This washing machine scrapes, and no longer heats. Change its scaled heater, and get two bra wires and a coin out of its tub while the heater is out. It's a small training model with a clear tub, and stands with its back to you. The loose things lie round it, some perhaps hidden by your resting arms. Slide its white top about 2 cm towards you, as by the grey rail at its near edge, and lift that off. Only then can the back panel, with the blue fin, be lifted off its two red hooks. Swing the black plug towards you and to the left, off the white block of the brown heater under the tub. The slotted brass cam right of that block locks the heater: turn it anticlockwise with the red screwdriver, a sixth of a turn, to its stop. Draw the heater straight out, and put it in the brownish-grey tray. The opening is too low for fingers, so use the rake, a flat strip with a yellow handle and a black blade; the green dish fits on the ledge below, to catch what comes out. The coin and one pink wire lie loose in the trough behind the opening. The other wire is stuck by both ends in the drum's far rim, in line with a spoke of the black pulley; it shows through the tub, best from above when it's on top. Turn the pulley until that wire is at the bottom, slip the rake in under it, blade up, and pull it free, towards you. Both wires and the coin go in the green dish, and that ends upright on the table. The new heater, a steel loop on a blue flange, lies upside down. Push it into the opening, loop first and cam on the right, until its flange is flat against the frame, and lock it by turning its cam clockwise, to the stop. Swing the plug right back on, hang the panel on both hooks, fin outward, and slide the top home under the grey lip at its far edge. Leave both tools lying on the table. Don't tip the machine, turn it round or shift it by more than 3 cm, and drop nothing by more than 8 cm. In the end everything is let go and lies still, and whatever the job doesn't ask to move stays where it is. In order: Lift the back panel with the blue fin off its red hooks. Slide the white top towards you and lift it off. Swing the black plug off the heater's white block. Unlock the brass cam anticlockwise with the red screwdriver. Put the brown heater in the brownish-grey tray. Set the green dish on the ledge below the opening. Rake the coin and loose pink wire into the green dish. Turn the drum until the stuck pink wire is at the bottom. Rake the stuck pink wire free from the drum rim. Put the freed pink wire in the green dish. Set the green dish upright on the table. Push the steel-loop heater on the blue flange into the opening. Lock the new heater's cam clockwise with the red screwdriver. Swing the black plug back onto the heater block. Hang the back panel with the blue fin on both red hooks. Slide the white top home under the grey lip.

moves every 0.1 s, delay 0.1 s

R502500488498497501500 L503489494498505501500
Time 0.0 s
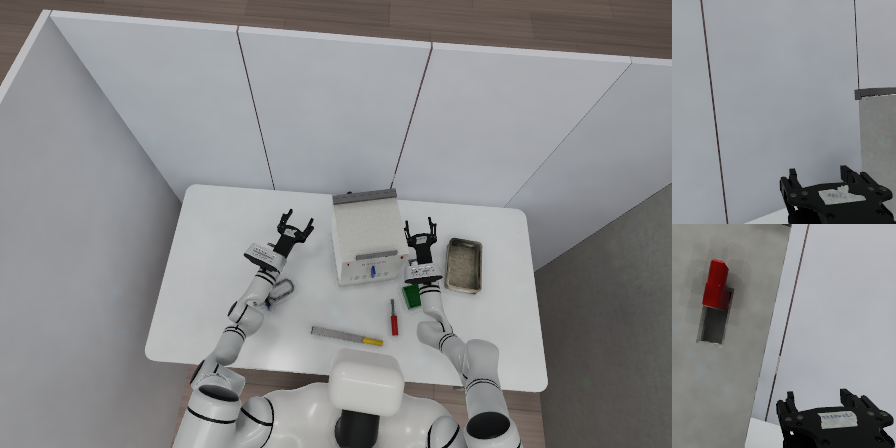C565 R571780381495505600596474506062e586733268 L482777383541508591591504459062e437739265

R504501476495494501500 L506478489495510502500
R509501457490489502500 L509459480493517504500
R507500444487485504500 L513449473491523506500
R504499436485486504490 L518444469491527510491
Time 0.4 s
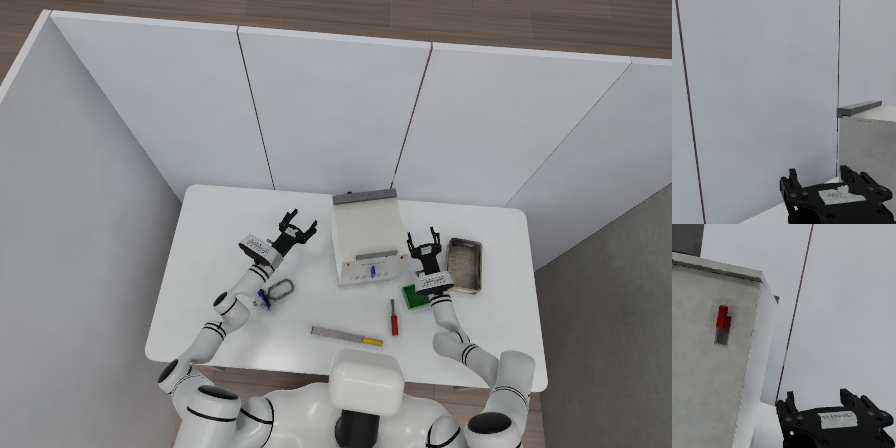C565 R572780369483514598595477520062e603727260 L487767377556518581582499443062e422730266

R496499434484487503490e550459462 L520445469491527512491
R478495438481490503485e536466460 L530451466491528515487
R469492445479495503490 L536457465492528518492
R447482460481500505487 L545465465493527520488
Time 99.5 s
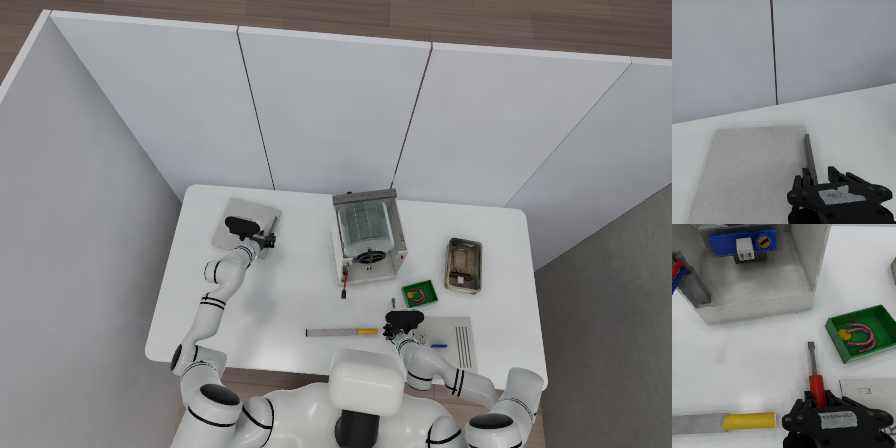C565 R554816310499588547600500502018e603731253 L453802378516577562597500474028e430733274

R501500501500500500483
hold
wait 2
R500489502
R501478503499499499490
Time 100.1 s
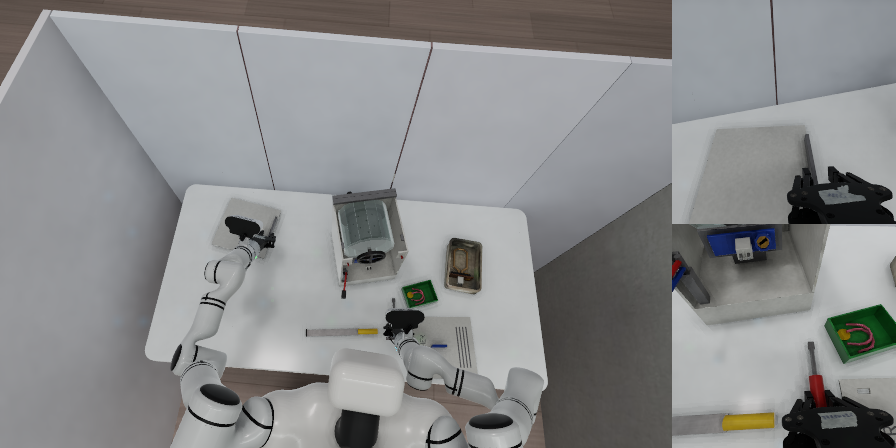C565 R554816310500589546600500502018e603731255 L453802378516577562597500474028e430733274

R499470517498494490490
R499467529497491482490
R483462535502491476490
R474461533506493472490
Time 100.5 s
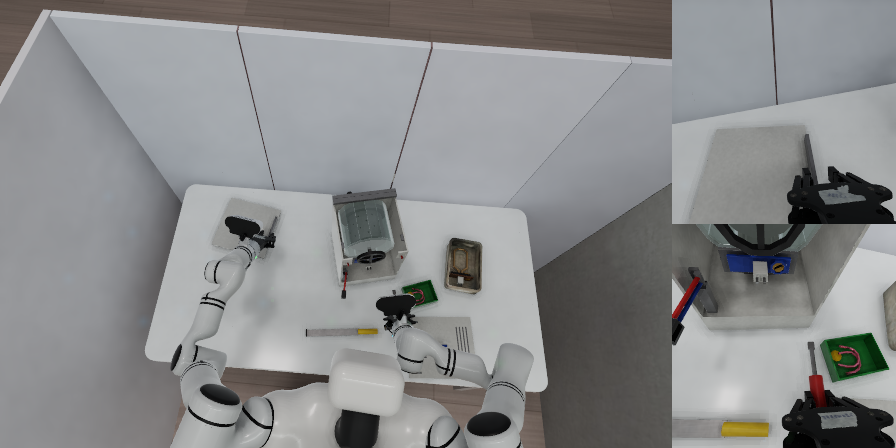C565 R555802319517588545596476510018e591727270 L453802378516577562597500474028e430733274

R465468525506495477490
R470475521507498481490e429485524
R483487520505499489490e458482518
R491495523503499495490
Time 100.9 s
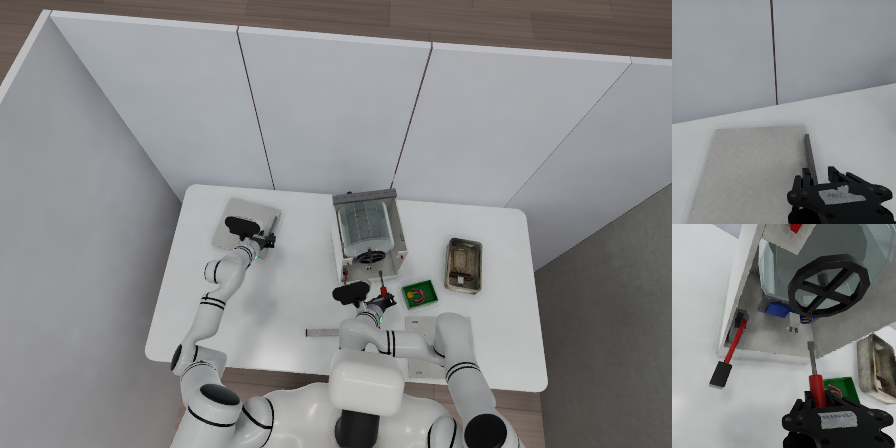C565 R543793327535578551587453513018e567725282 L453802378516577562597500474028e430733274

R500498515
R499499505
hold
hold
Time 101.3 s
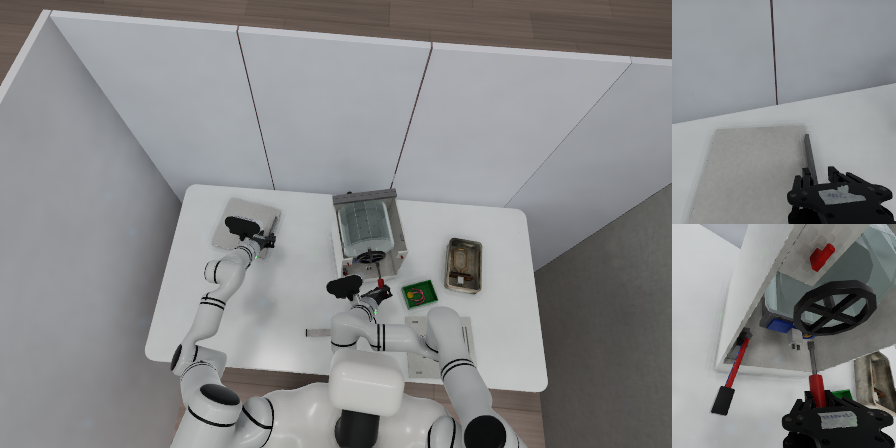C565 R542792331538576553586450512018e563722285 L453802378516577562597500474028e430733274

R499499501499499500490
R498499503498498499490
R498499505
R499499506e498489509
R500500505e498487510
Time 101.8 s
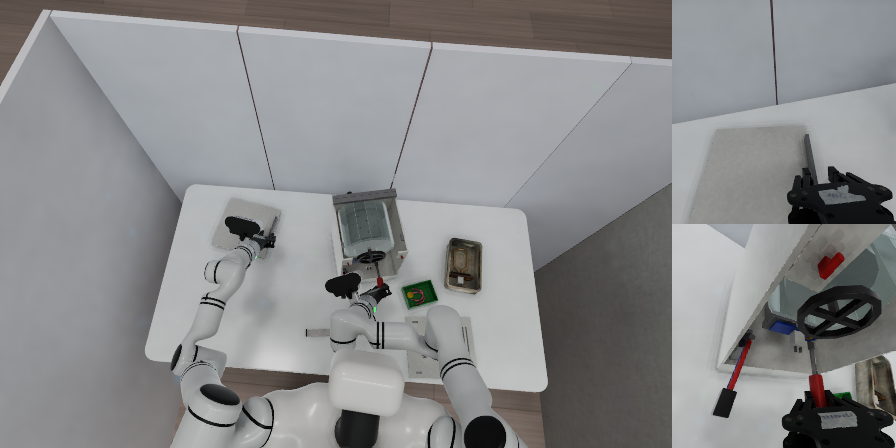C565 R542792332537577551585449514018e562721285 L453802378516577562597500474028e430733274

R501497509
R500499506
R500500505
R499500504
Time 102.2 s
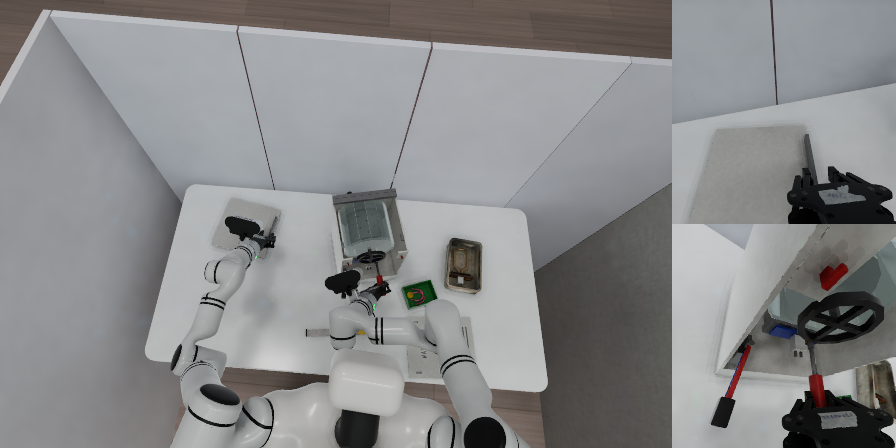C565 R542792334537577552585449514018e561717288 L453802378516577562597500474028e430733274

R499499504e497489507
R500499504e497488508
R500499505
R500500503
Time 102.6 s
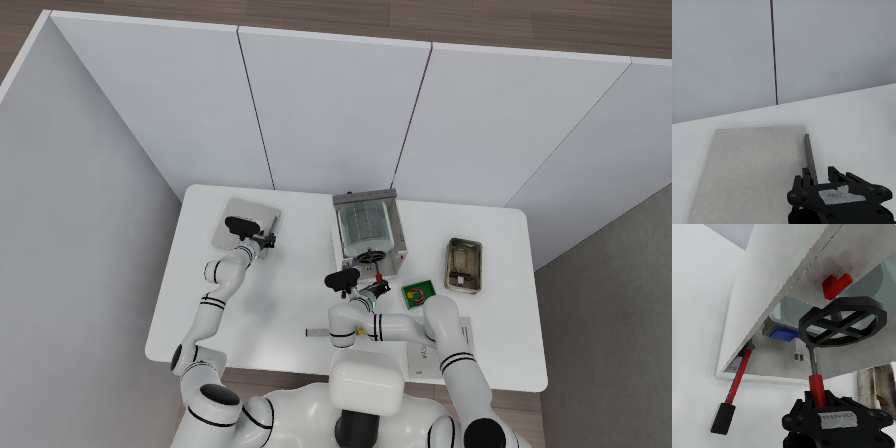C565 R541792335537577552585449514018e561715289 L453802378516577562597500474028e430733274

R500500502
R500499502
R500499502
R500499502
R500499502
R500499502
R500500502
R500500502500500502490
R500500502500500504490
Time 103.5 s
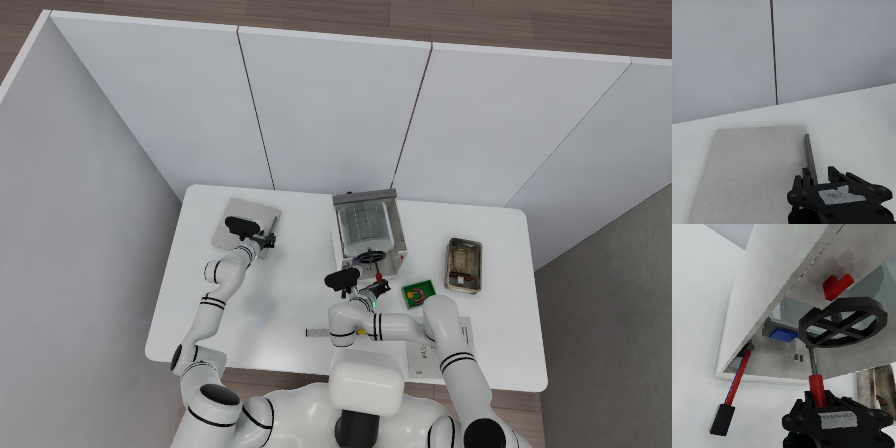C565 R541792335537577551585449515017e562714290 L453802378516577562597500474028e430733274

R499500502499500510490
R499499502499500514490
R499499502498500519490e545491503
R499499502497500522490e553491498
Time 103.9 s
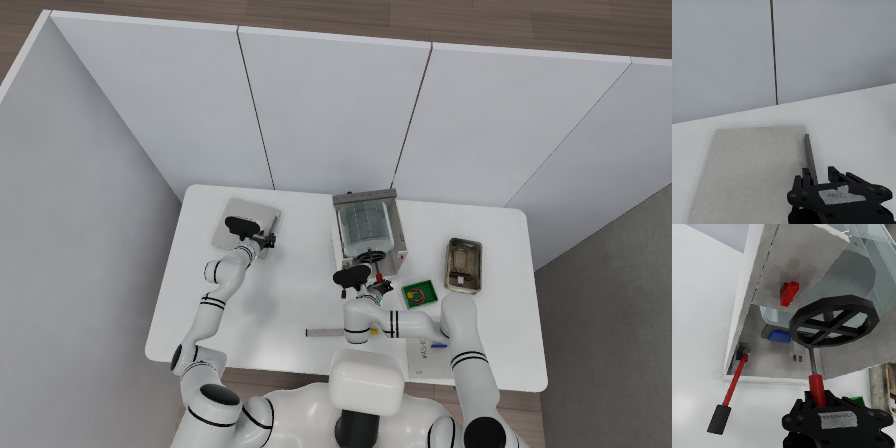C565 R541792335525583550592463515017e572714290 L453802378516577562597500474028e430733274

R499499502497500524490
R499499502497500527490
R499498502496500529490
R499497502496501530490
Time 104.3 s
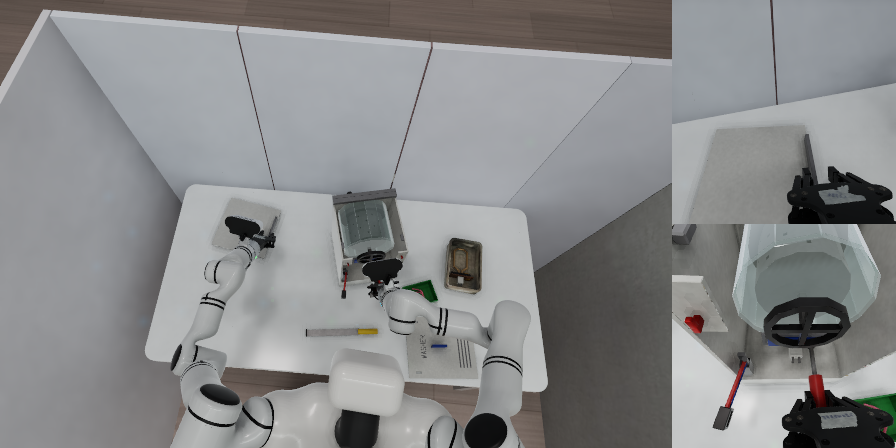C565 R541793335489589544599503517018e598711282 L453802378516577562597500474028e430733274

R499497503497502529490
R500498503497502529490
R500497503497502527490
R501497503497502524490
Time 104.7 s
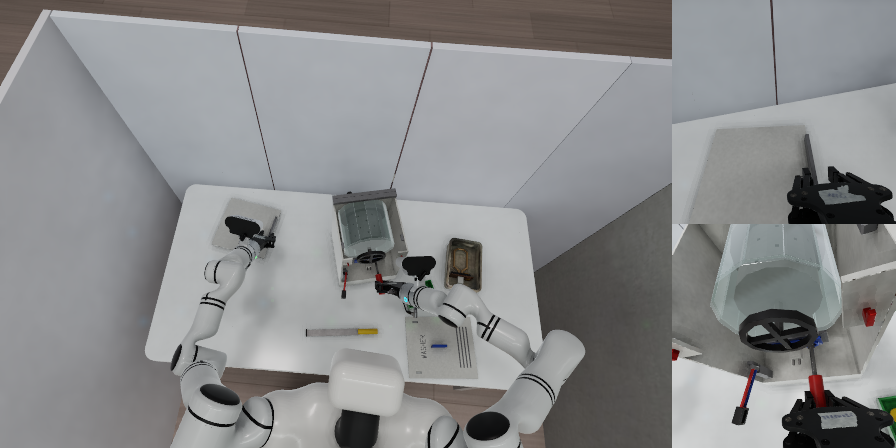C565 R540792335455580539589543515017e614709269 L453802378516577562597500474028e430733274

R501499504498502519490
R502499505498503516490
R501499504498502511490
R501499504498502507490
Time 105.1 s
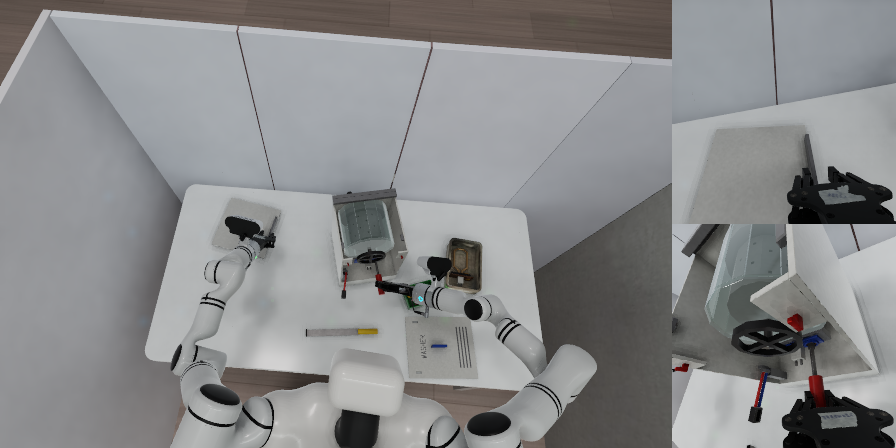C565 R540792335438569536577562513018e617711263 L453802378516577562597500474028e430733274

R500499503499502504490
R500499503
R500498503
R500498503
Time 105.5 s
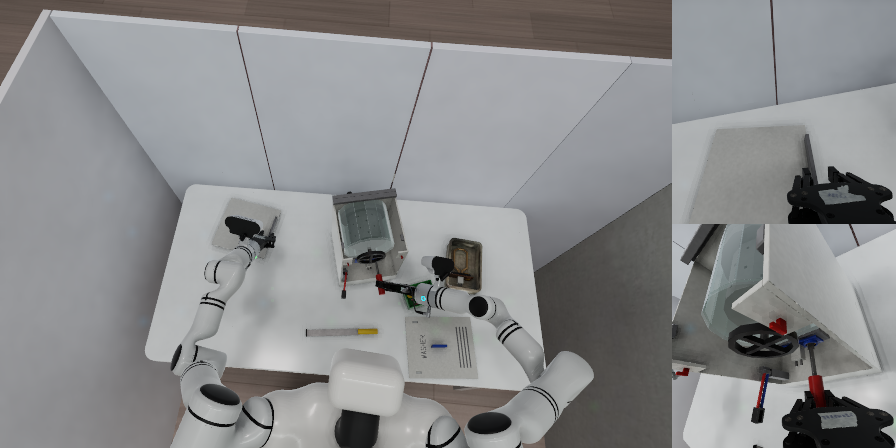C565 R540792335436568536576564512018e617713262 L453802378516577562597500474028e430733274

R500499503
R500499503
R500498503
R500498503
R500498503501501497490
R500498503502501492490
R500498503503500490490
R500498502503499491490
R501498492502499495490
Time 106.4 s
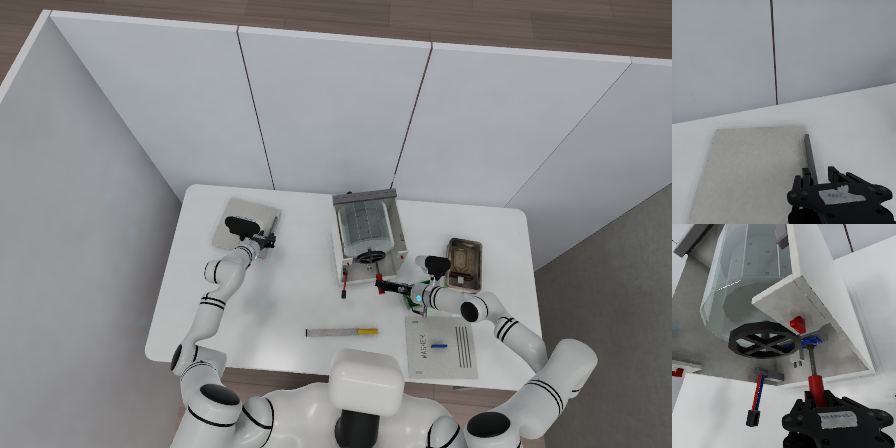C565 R541792335445575538583555512017e618707266 L453802378516577562597500474028e430733274

R502498482
R506507470500500494490
R507509477500502492490
R508513469501502487490e498530472
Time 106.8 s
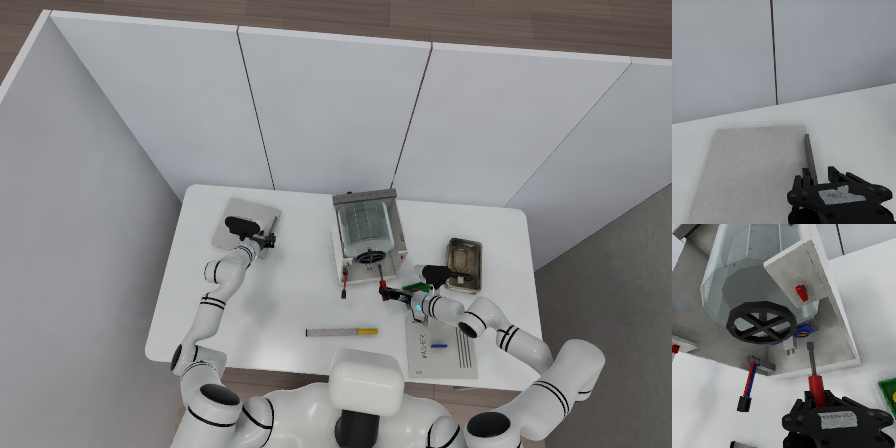C565 R544794329452578540587548512018e619706263 L453802378516577562597500474028e430733274

R518525461503505474490e482553468
R522535450502508466490
R512535459501507474490
R504538467499504484490
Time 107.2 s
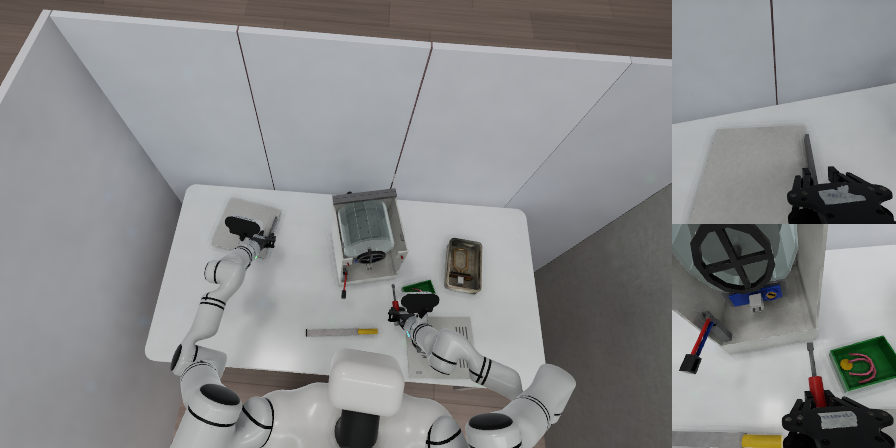C565 R553804316488587547599510506018e612723254 L453802378516577562597500474028e430733274

R503532483499502492490
R500526490498501498490
R500512498499500500517
R500505497499500500517
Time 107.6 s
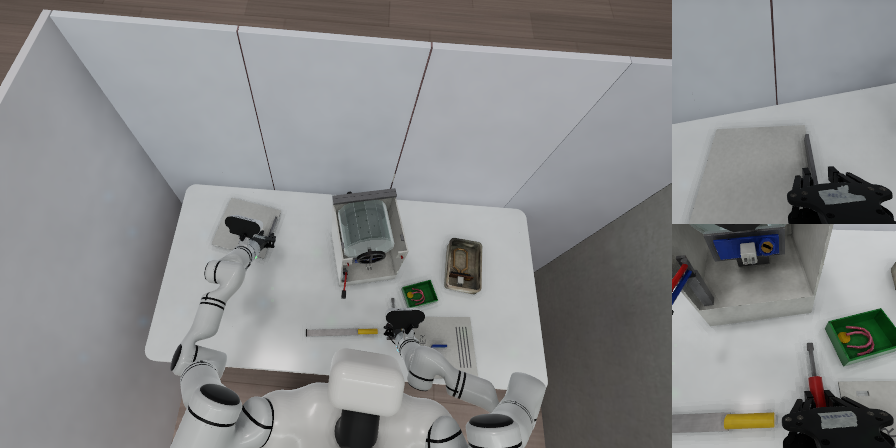C565 R554815310498588547600500504018e603732251 L453802378516577562597500474028e430733274

R500502498499500500514
hold
hold
hold
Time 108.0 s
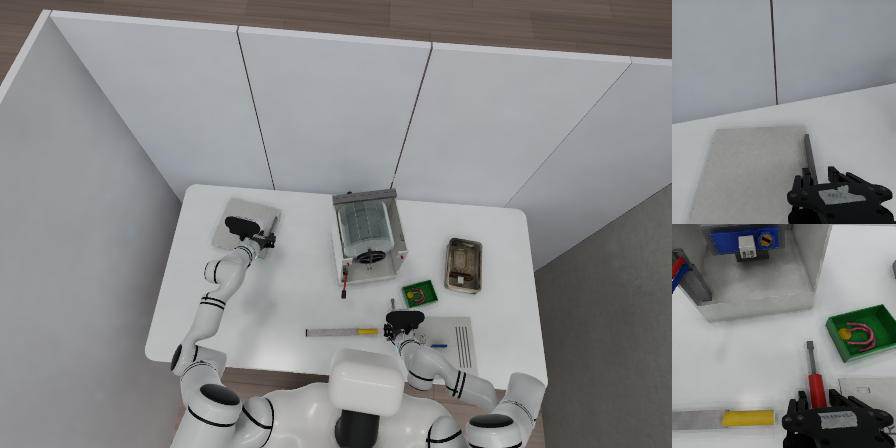C565 R554816309498589546600500504033e603732251 L453802378516577562597500474028e430733274

hold
R500488497
R499476495
R487463501498496500500
R476456506496491500500
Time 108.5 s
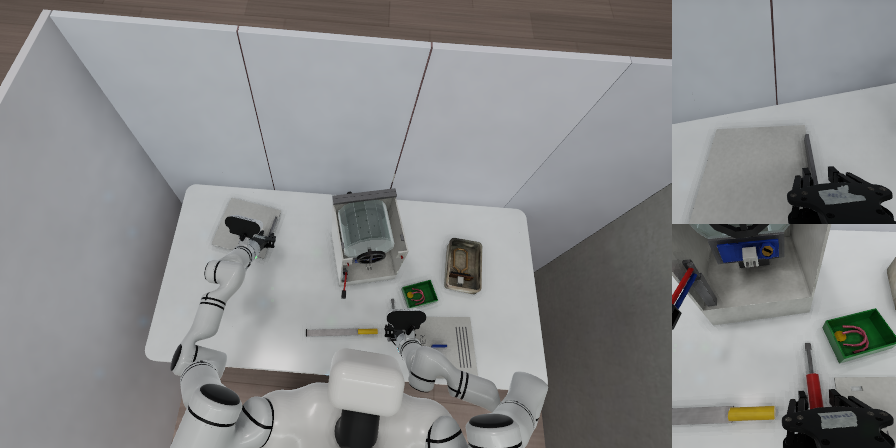C565 R553809307498590543600499506033e603730256 L453802378516577562597500474028e430733274

R462452519497487500495
R454455523496484500495
R447458528499484502489
R448463529501485502491
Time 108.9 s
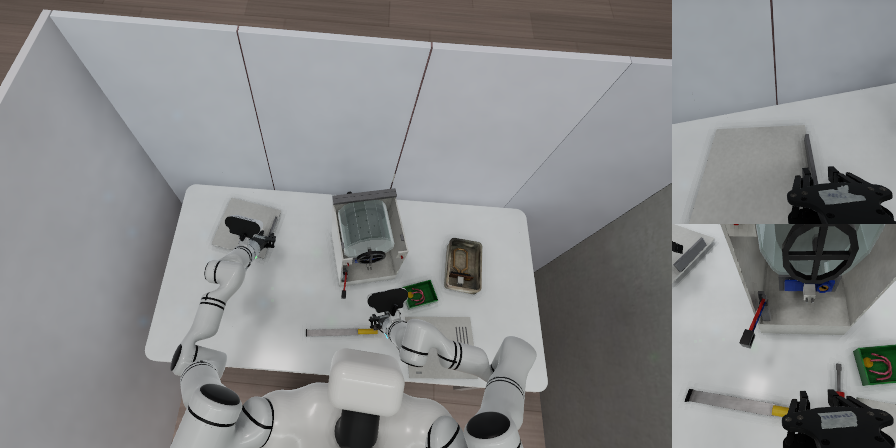C565 R535791315489592537596501527026e595725273 L453802378516577562597500474028e430733274

R444476528506486503485e469485531
R442485530511487504489
R450502520512489505489
R460512516513493505494
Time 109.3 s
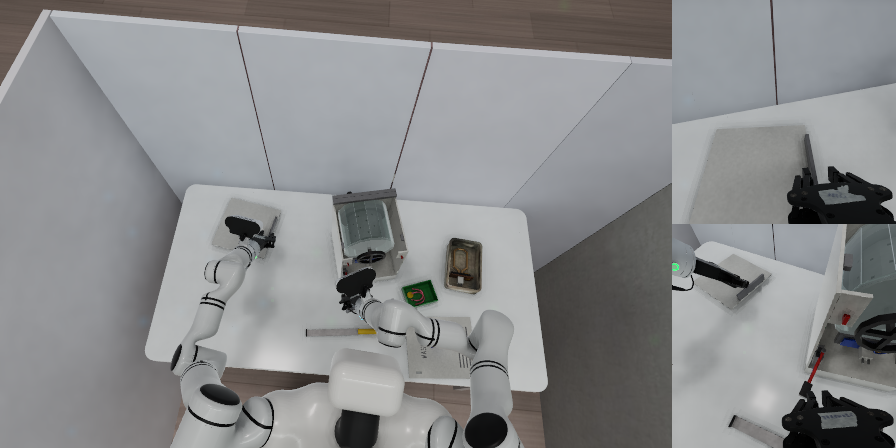C565 R512783328476585547589501545008e585721282 L453802378516577562597500474028e430733274

R482524503506497502492
R497529496
R521520497500505500500e515501494
R535508497500508500500e524497493
